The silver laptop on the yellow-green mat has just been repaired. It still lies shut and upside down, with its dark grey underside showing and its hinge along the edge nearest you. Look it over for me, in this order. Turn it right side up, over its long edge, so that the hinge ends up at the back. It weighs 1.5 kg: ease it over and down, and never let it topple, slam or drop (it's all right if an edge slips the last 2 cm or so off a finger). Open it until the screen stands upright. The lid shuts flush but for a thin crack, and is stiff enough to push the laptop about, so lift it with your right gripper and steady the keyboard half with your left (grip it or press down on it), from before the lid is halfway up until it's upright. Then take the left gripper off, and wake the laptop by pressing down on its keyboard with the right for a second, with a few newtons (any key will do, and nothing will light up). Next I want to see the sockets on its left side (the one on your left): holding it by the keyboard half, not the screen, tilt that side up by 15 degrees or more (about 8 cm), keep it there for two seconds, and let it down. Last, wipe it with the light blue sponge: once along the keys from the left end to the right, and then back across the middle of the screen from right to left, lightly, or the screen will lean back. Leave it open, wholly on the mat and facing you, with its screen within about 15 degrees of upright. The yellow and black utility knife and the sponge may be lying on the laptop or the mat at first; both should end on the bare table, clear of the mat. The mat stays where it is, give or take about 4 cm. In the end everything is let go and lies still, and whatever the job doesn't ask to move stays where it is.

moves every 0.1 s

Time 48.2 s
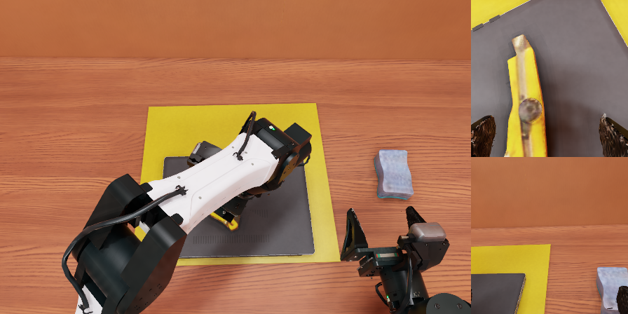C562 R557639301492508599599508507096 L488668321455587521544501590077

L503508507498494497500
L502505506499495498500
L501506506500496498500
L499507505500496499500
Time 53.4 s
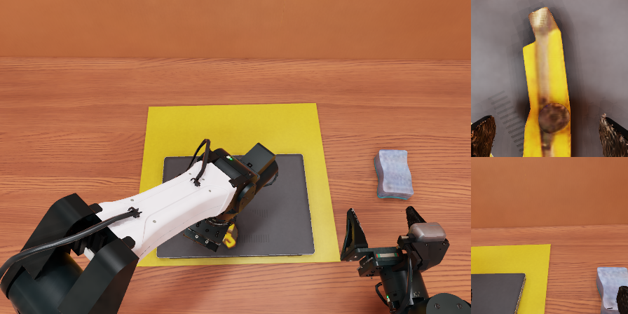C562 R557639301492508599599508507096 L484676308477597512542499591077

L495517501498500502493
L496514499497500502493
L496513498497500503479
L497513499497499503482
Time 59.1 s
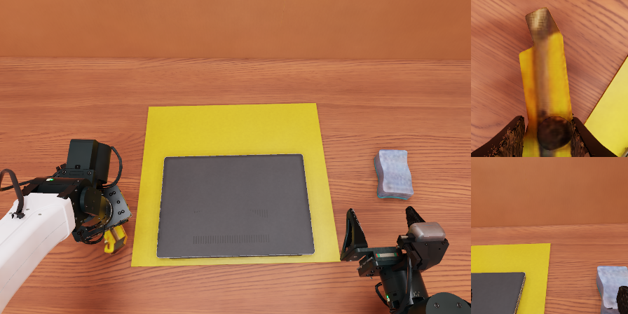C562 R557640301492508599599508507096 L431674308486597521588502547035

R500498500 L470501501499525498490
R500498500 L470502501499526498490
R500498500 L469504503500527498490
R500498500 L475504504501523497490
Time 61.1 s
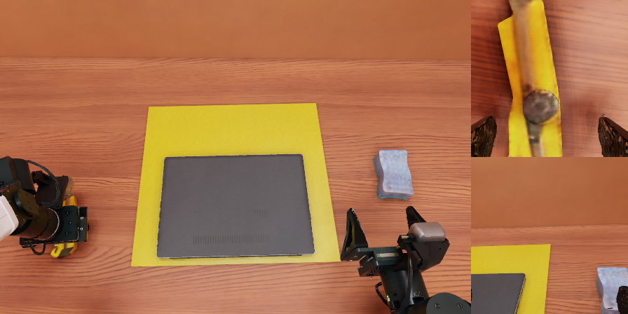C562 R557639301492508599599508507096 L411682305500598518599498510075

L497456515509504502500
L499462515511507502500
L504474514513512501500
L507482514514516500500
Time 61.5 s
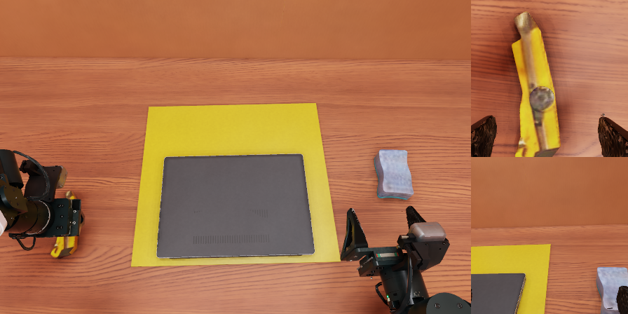C562 R557639301492508599599508507096 L411673308500596527600499503075

R499501500499500499500 L512487513516520499500
R497503499498500498500 L517493508515523499500
R492506499495498495500 L519494506515524499500
R489511499492498492500 L519493507516525500500
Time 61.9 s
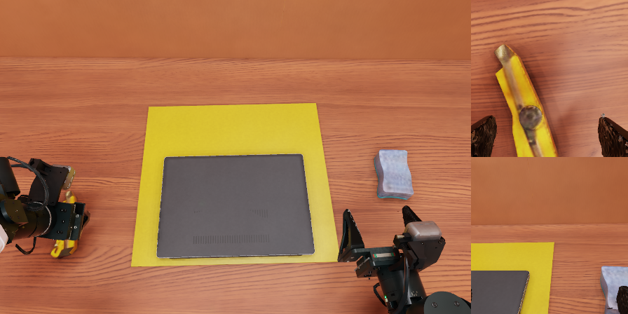C562 R555640301489511599599507510096 L414672310507591540598500482075

R485516499489498487500 L519492506517525502500
R483519498487498483500 L520492505518524503500
R484520497488499479491 L520492504518524504500
R486519497490500477491 L520492504518524504500
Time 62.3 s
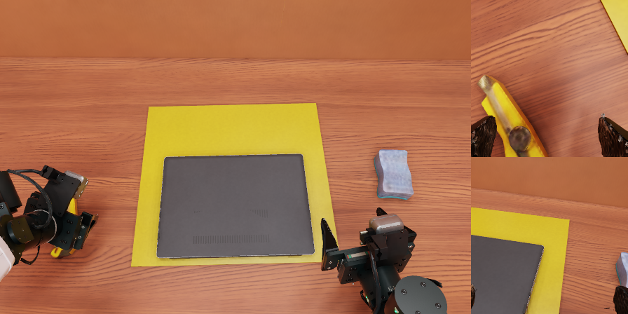C562 R545646300483527595598494519090 L419672311515584553592508461075

R488518496492500475484 L520492503517524504506
R489517496493500474488 L520492503518524504506
R490515496494499473483 L520491503518524504505
R490514497495498473488 L521491503518524504500
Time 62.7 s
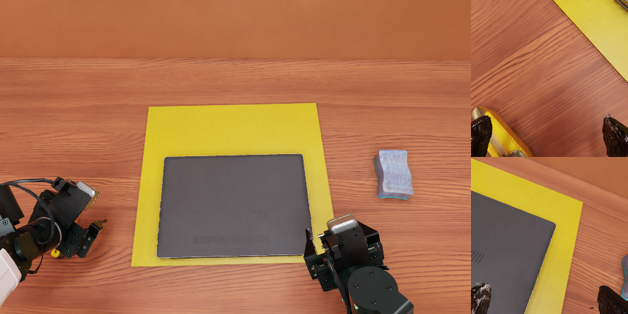C562 R538651298484540590593475528070 L423672312523576561582518446082

R489513497496498474485 L521491502519524504500
R488513496496497474490 L521491501520524505500
R487512495499496474490 L522491500520523506500
R488510495501495475495 L522491499520522507500
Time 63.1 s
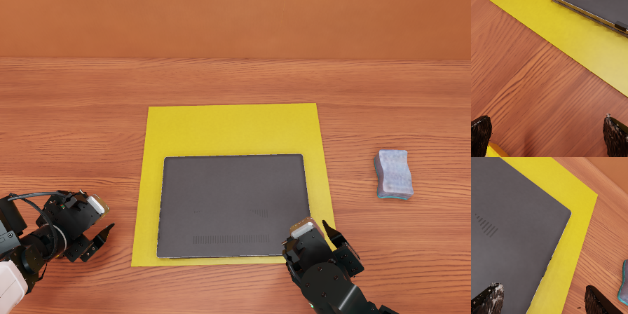C562 R531658296490552585578452539052 L429671312534565568566536434083

R488509494503494475500 L521491497520521507500
R487506495505494475500 L521491496521521507500
R486504495506493475500 L521491496521521507500
R487504495506493475500 L522491495521521508500
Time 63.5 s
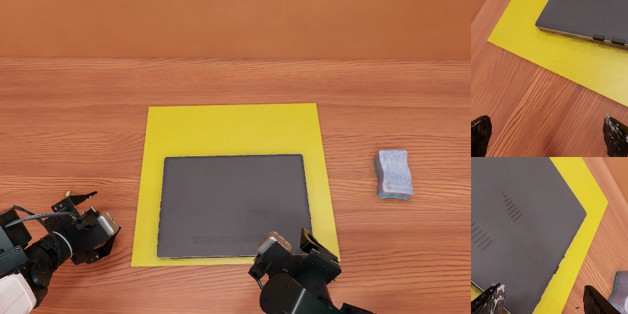C562 R524663294495555583557433547051 L433670311542553574549555432083

R487504494508492476500 L522493494520520508500
R486504494509492477500 L522495493519520507500
R487506493510491476500 L522496491519519507500
R487505493511491476500 L522496490519518507500
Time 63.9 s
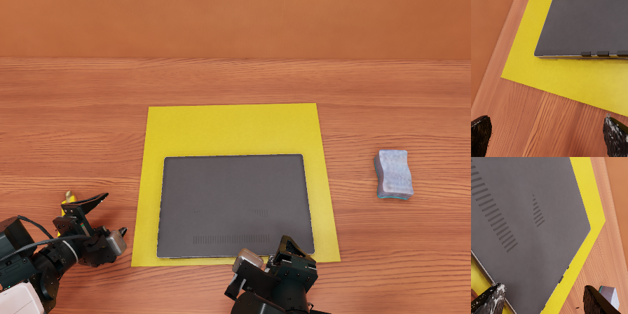C562 R517667291498552585533420550051 L438668310550542576530574440083

R487505492512490476500 L522496489519518507500
R487505492512490477500 L522497489519518507500
R490508494512492479500 L521499489518517507500
R494510497511494483500 L520500489516515506500
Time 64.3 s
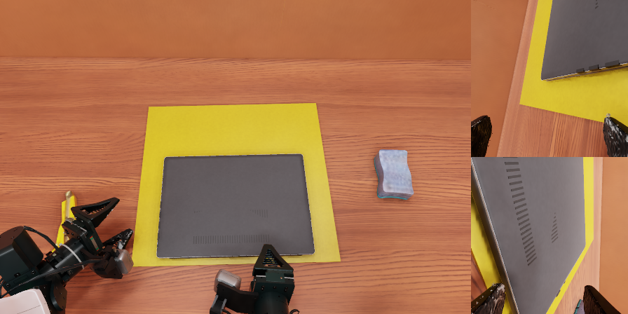C562 R511671289498546589510412546051 L443668308558531575513588454083

R499507499509496486500 L517501490512512504500
R503506500506497489500 L515502492508510502500
R504506501505498492500 L513503494505509501500
R505507501504499493500 L511503495504508500500
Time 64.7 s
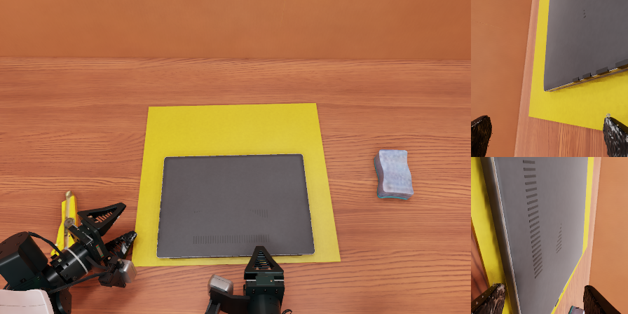C562 R508674289497542591503409542051 L445669306562527574506592461083

R508509501504499492500 L510503496504507500500
R509507500503499493500 L510502496503506500500
R511507501503500493500 L510504496502506499500
R513509501503501494500 L510504497502505499500
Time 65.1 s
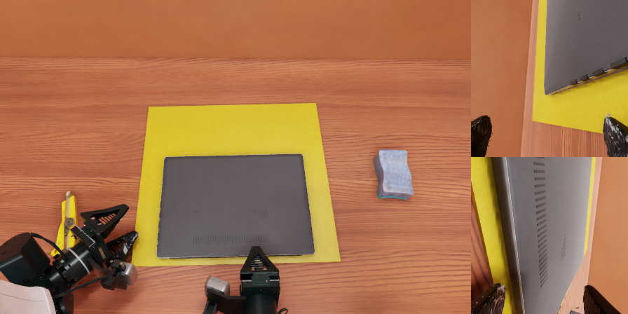C562 R507676289496541591502409541051 L446670306564525573503594465083

R514509501502501494500 L510505497501505498500
R516506501502501494500 L509503496499504497500
R515504500502501494500 L508502496498504497500
R515503499502501494500 L507500497499504497500
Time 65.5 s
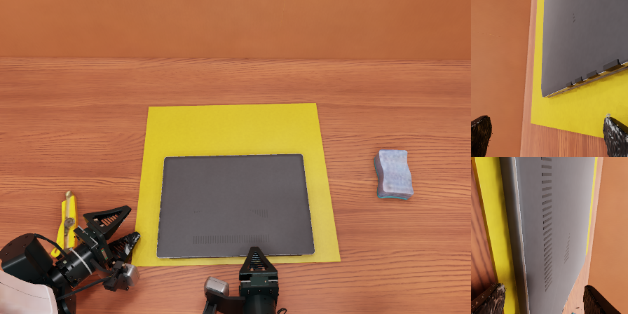C562 R506677289496541591501409541051 L447671306564525572503594465083

R515503499502501494500 L507499497500504498500
R515502500502501495500 L506498498500503498500
R515502500502502495500 L506498498500503498500
R511501500502501496500 L505498498500503498500
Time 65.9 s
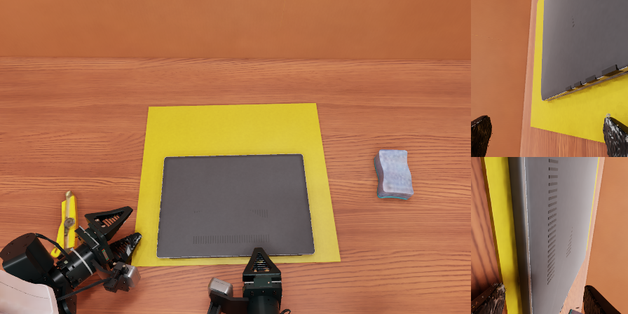C562 R509678289497540591498409540051 L448671305566525571503594465083

R507500500501501497500 L503499499
R505501500
R502500500
hold
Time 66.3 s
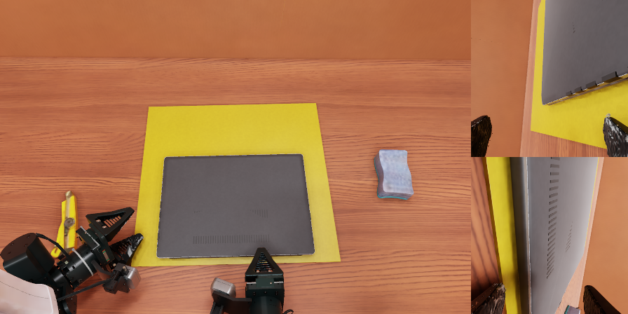C562 R510678289499540592496408540051 L448671305567524570503594465083

hold
hold
hold
hold
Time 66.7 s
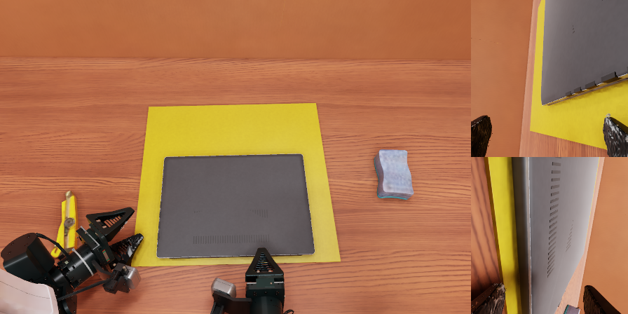C562 R510678289499540592496408540051 L448671305567524570503594465083

hold
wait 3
R499501501
R499503502
R499507504
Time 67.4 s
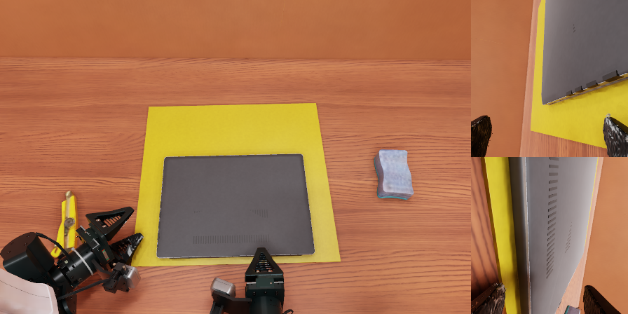C562 R510678290498539592498408539051 L448671305567524570503594465083

R500511506
R502514510
R502514513499499497500
R502515516497499495500
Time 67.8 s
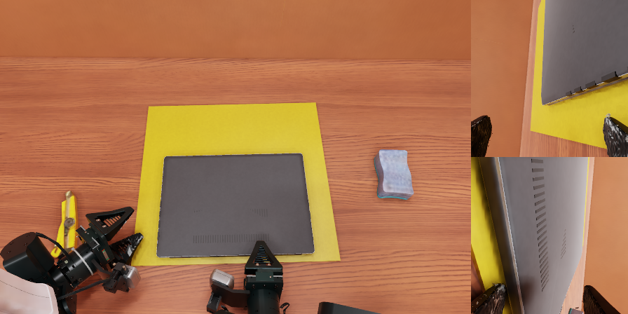C562 R509678294499535594504406535050 L448671305567524570503594465083

R502515514496497493500
R501515511495496493500
R501514511494496494500
R500512507494496495491
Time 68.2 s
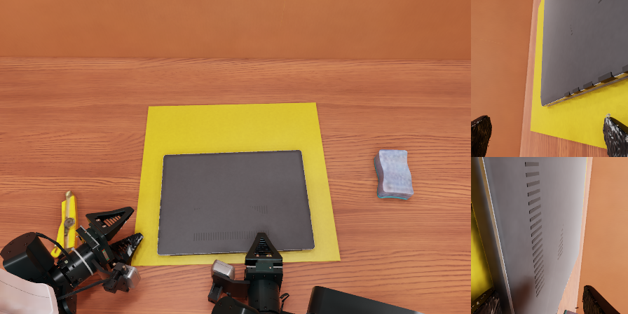C562 R510679298500535594501406535048 L448671305567524570503594465083

R499511505494496496491
R497507501496497499479
R496502499497499500483
R495494499500500502475
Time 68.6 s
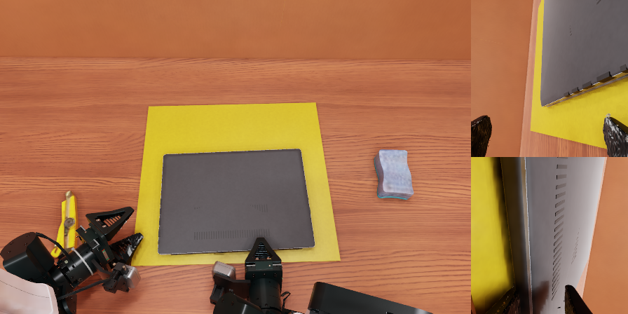C562 R510682297498541591496409541021 L448671305567524570503594465083

R494485499503502504483
R495474502505503506488
R494466503507504507491
R493458507508504507487
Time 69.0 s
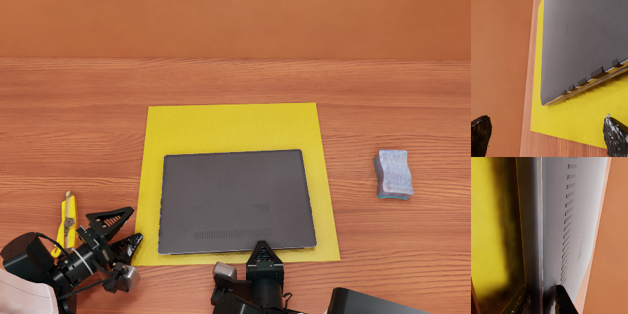C562 R511680296499543590497410543013 L448671305567524570503594465083

R492452509509504507487
R491447512510504507487 L501500501
R490444515510504508490 L502500501
R489445516510504507490 L506499505500501501500
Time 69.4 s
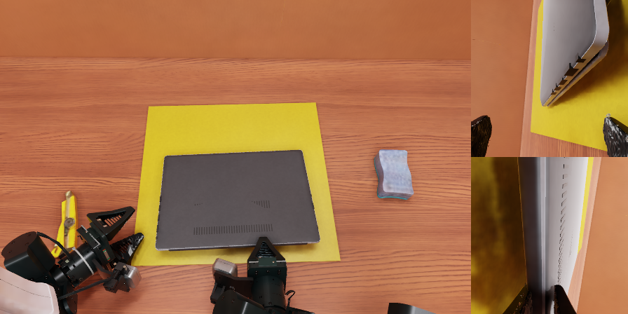C562 R511672297498542591497409542011 L449671305568524569503594465083

R489446517509504507490 L511499507500503501500
R489451516509504508490 L517499513500505501500
R489453516509504508490 L521499517500505501500
R490458515508503508490 L523499519499505501492
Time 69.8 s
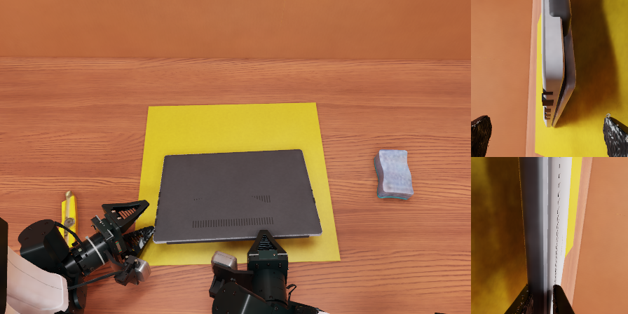C562 R511666298499542591497409542010 L456670309574524563498594467081

R489460514508503508490 L523499519498504501492
R489462513508503508490 L516497518498503500483
R489462513508504508490 L511496515498501499487
R489462513509504508490 L505495510497499498475
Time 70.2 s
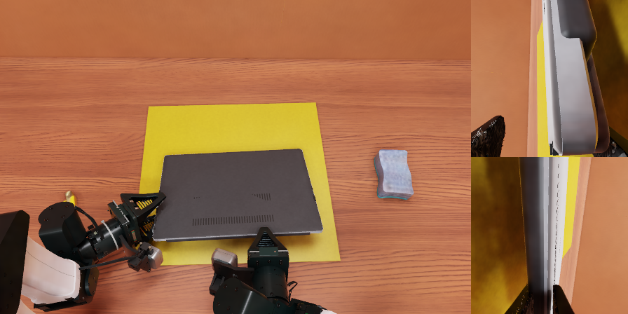C562 R511665299499542591497409542010 L463669314577524559496594466058

R489461513509504508490 L502494506496498498481
R489461513509504508491 L499492505497497498472
R489459514509504508491 L498486507500498498480
R489461514508503508505 L497484507500498497475
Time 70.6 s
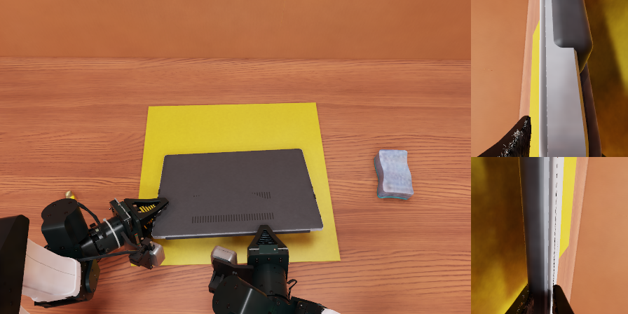C562 R511663300499541591497409541009 L463670314577527558499591459022

R490464512508503508500 L498481507502499497484
R490471510505501506514 L499475507505501497488
R490479506503500505510 L499473506505502497489
R491485500499499503521 L500469506507503496484
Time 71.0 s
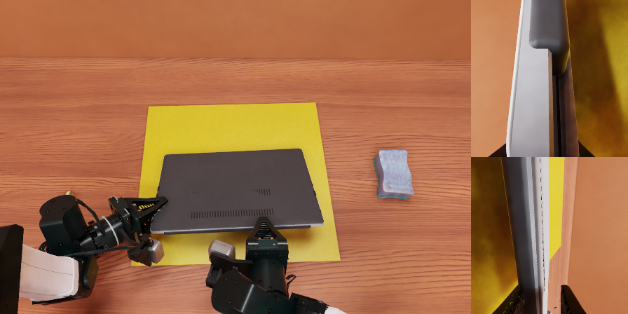C562 R510659301499540592499408540023 L463668315577528558500590457017

R493493493496498501514 L501465506509505496484
R496490487493497504514 L502463506510506496484
R496487482491496507507 L503461506511507496490
R504483483490493512510 L503462506510507496490
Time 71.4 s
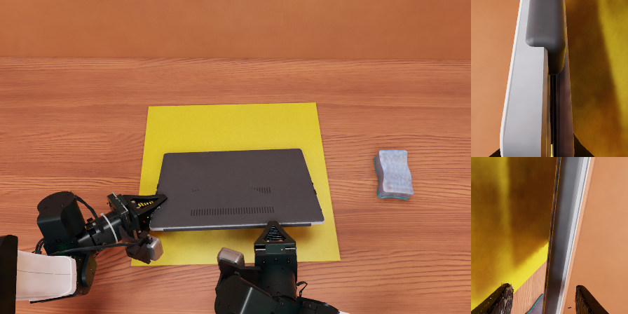C562 R515659297501547588493412547042 L463666315577528558500590457017

R512483486489491514507 L503464505508507496490
R509490491491492511500 L503465505509507496490
R517501494490490506510 L503464505510507496490
R524507496490488504510 L503464505510507495490
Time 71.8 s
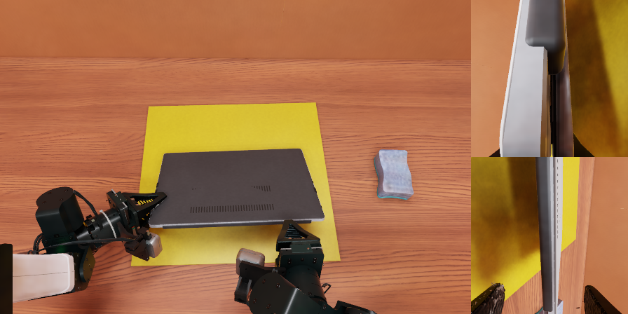C562 R522654294492553585503415553054 L463665316577529557501589454017

R532505496490485504505 L503463505509508495490
R515503496492485503500 L503463505510508495490
R511504496492481503510 L504462505510508495490
R516505497491479504510 L504461505509508495490
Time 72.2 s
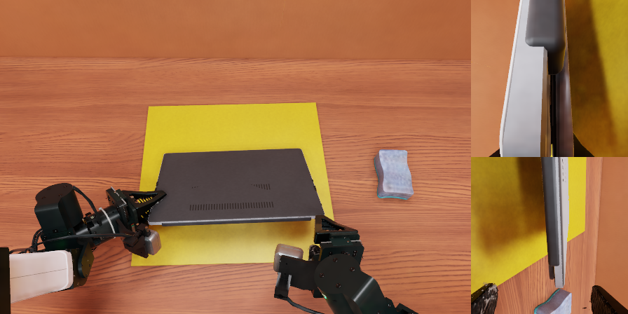C562 R536654295487558580506420559063 L463665317577530556501587451017

R519504497492478505505 L504459505509508494490
R507499501495472510507 L505458506509509494490
R498500505496467513506 L505456506508509493490
R486496511500463517507 L505454507508510493490
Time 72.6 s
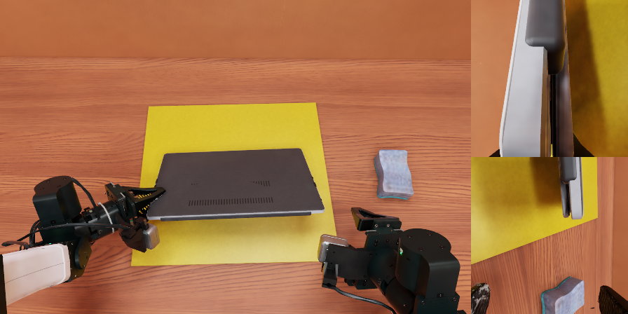C562 R550656299477563574509426566072 L462663318578533554502584446017

R474490518506461521505 L506453506508510493490
R469481522510462523506 L506452506508511492490
R471477524512465524500 L507451505508511491490
R473475526512469524500 L507451505508511491490
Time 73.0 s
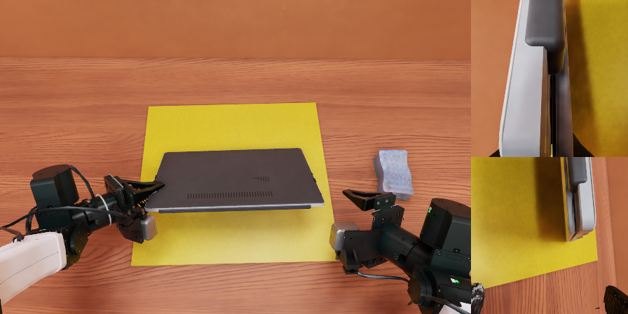C562 R546658307446554565506426567079 L462661320578536551502581441017

R475477526511471523500 L508450504508511490490
R473479524508474520500 L508450503508511490490
R471481524507477518500 L508450503509511489490
R467485523505479514492 L509451502509510489490
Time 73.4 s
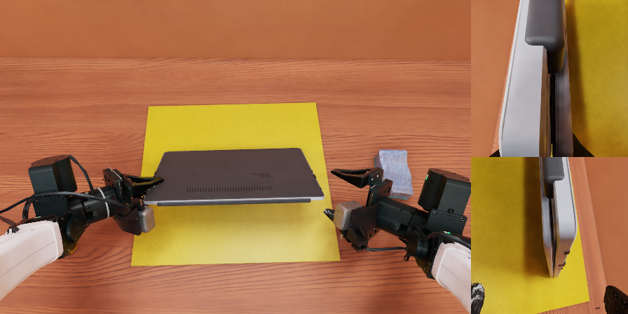C562 R541657317426541554505424565077 L462660322579538548502577437017

R462490520501480511492 L509451502510510489490
R465491517499484508481 L509451502509510489490
R471490515499487507485 L509450503509510489490
R479488511499491506471 L509450503509510488490
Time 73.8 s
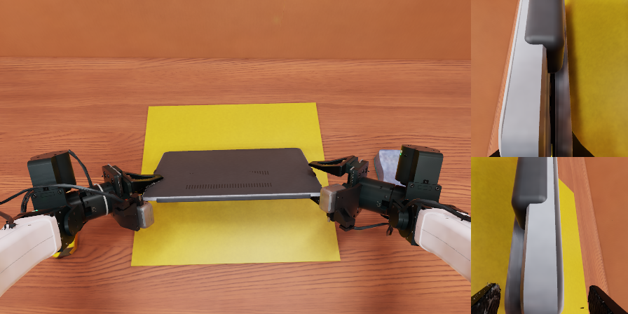C562 R533658324419539543500425567052 L462659322579539547502575434017

R485488508498493506477 L510450503510510488490
R489488504497494506467 L510450503509510488490
R490487503498494506478 L511450503509511487490
R488482499499492508482 L513452501508512486490
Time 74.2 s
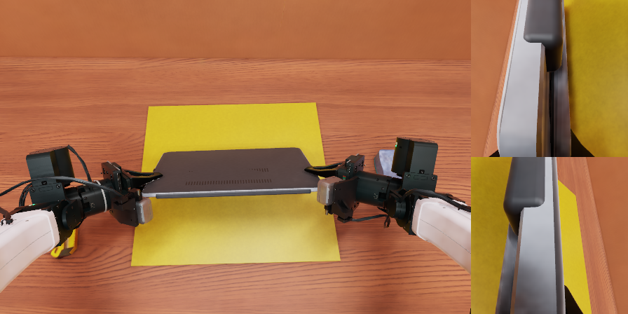C562 R532657325418540541500429570017 L461658323579540546503572431017

R486476497501491510489 L515454498508512486490
R486477497502491510489 L514455498509512486490
R484474494502489511483 L515456497509512485490
R483472493503488512483 L516457496508513485490
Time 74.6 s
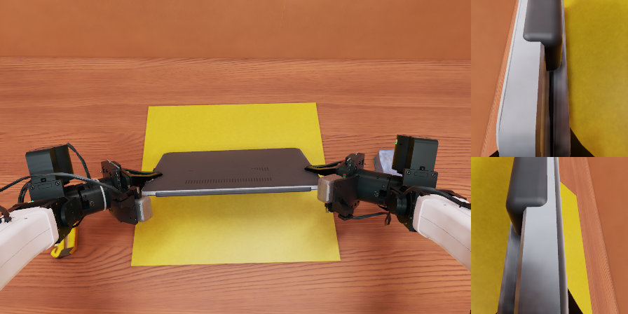C562 R532656325418540540500430571017 L461657323579541545503571430017

R482469492504488513483 L517458495508513485490
R480468490504487515490 L518459494508514484490
R480467489504486515490 L518460493508514484490
R479465488504485516490 L519460493507514484490
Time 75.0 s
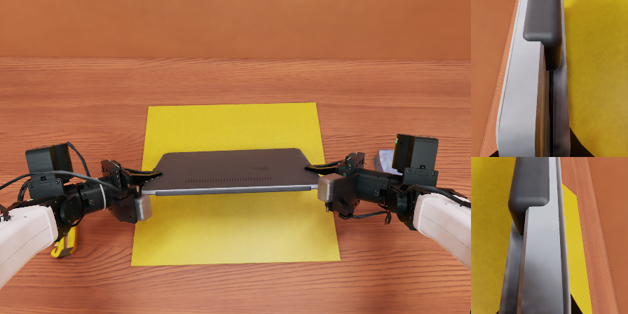C562 R532656325417540539500430571017 L461657323580541545503571429017

R478462487504485517490 L520461491507514483490
R477462486505484517490 L520461491507514483490
R477463486505485517490 L520461491507514483490
R478463486505485517490 L520461491507514483490
R478463486504485517490 L520461491507514483490
R477463486504485517490 L520461491507514483490
R478463486505485517490 L520461491507514483490
R477463486505485517490 L520461491507514483490
R477463486504485517490 L520461491507514483490
R478463486504485517490 L520461491507514483490
R478460488502485517506 L520459493505514483506
R478457489500486517500 L519456495503514482500
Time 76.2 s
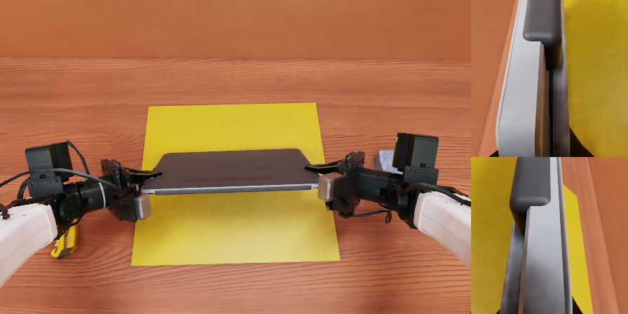C562 R532656325417541539500431572017 L461656323580542544503569428017

R480452493496487518500 L518452499498512481500
R481449496492489519500 L517449503495511480500
R482447500487492519500 L515447507490509479500
R484447503484494520500 L514446511487506479500
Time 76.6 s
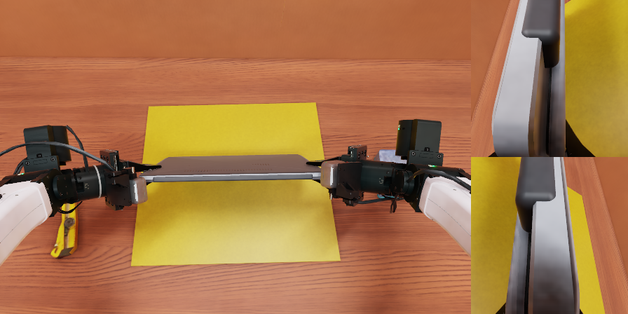C562 R532651326417545533502444582017 L462652325582544536506556418017

R485450507482495521500 L513448513486504479500
R486453510481497521500 L511451515485501478500
R486456510481499523500 L511454516485500478500
R487457510480501523500 L510456515483498477500
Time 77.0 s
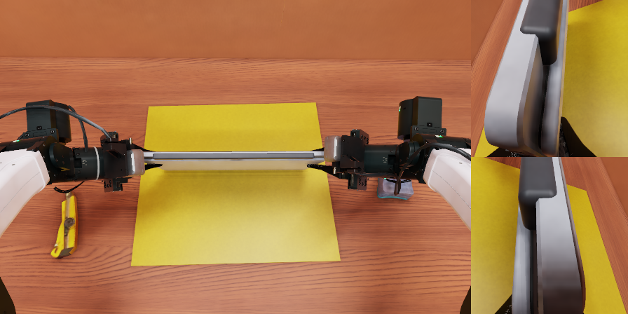C562 R532648329416548527508462592018 L462649330583547529511538408019

R487460509477503525500 L510457515481496475506
R488461508476505526500 L510459514480495474500
R488464508474506527500 L510462514478494473500
R488466507472507527506 L510464512477493472500
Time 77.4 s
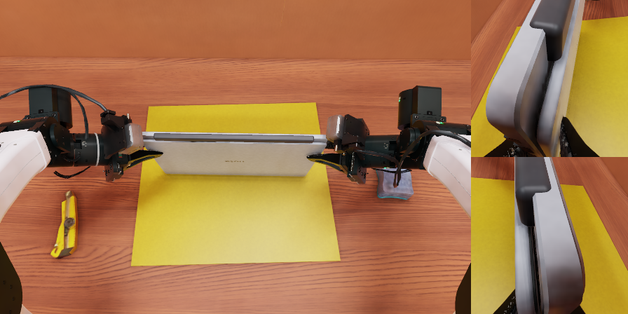C562 R532646332415546526519482596020 L462647335585545527520518404021

R488469506471507528500 L511467511475492472506
R488473505470507528500 L511471509473491472500
R489478504469507527500 L511475509472492472500
R489482504468507527506 L511479508471492473506
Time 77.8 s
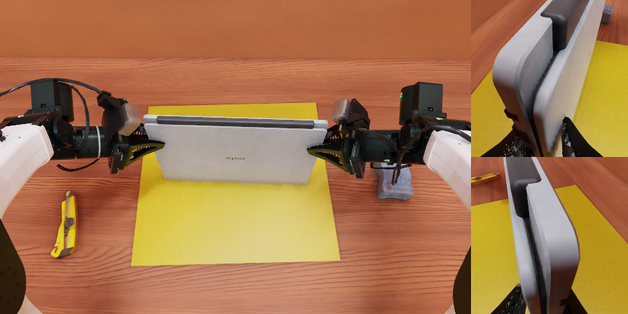C562 R533646336413542527532506595022 L463646339587540528532495405024

R489487502467506527500 L511484507470493473500
R489492501467506526500 L511489505468493474500
R489496500467505525500 L510494504468494474500
R488500498467505524500 L510497504468494476500
